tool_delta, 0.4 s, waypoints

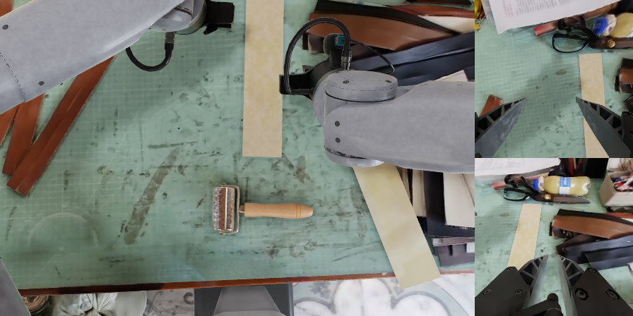R 127 825 264, -3 87 50, 100 2 2, 14. L -71 826 337, 4 98 21, 100 -3 -9, 83. Camera 909, 0 99 15, 100 0 0

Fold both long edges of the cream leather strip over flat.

R468422523496491502487 L506600533503479494500
